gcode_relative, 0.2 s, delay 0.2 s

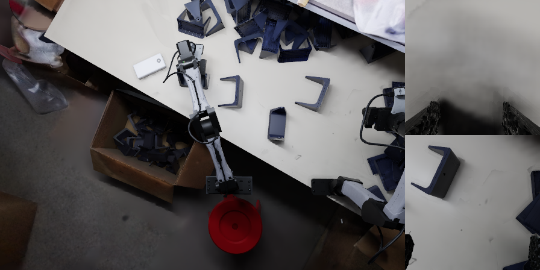R 281 -267 1049, 47 3 -88, 1 -100 -2, 94. L 559 375 760, 33 -6 -94, -15 -99 2, 52. Camera 137 215 1939, 8 11 -99, 0 -99 -11

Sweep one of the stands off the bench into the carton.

T2 G91 G1 X-6.7 Y0.7 Z-0.2 A0.0 B-0.2 C-0.1 S51.4
